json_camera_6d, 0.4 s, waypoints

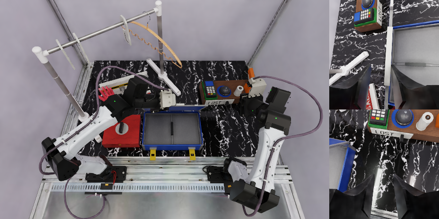R 343 -13 801, -17 -36 92, 98 -19 11, 31. L 16 -32 776, 85 -1 53, 6 100 -8, 31. Camera 947, 0 -50 -86
{"right": {"position": [0.343, -0.013, 0.801], "rotation": [-0.131, -0.913, -0.386, 0.977, -0.186, 0.106], "gripper": 0.031}, "left": {"position": [0.016, -0.032, 0.776], "rotation": [0.524, -0.099, -0.846, 0.063, 0.995, -0.077], "gripper": 0.031}}

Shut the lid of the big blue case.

{"right": {"position": [0.335, -0.017, 0.794], "rotation": [-0.159, -0.892, -0.424, 0.965, -0.232, 0.126], "gripper": 0.031}, "left": {"position": [0.015, -0.032, 0.775], "rotation": [0.525, -0.099, -0.845, 0.063, 0.995, -0.077], "gripper": 0.030}}
